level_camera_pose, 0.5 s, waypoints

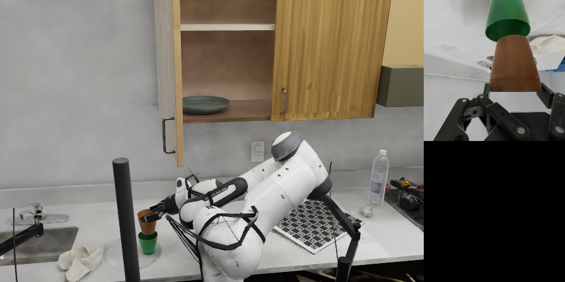R -253 732 1297, -84 47 28, -32 1 -95, 77. Camera 907, 0 32 95, 100 0 0
R437683574416547528468501405077

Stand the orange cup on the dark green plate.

R460644587422547542453501412036
